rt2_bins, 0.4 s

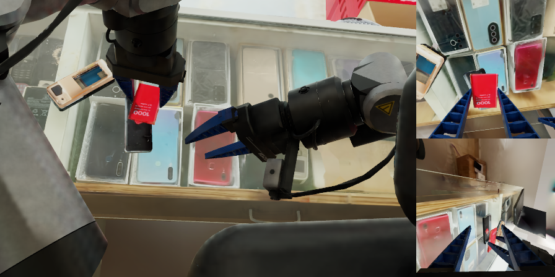R 321 100 73, 0 82 -57, 0 57 82, 59. L 426 187 48, -1 0 -100, -25 -97 0, 46. Camera -14 188 690, 49 -14 -86, -7 -99 12

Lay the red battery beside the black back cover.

0 128 128 128 128 128 128 106 119 103 123 130 128 162 166
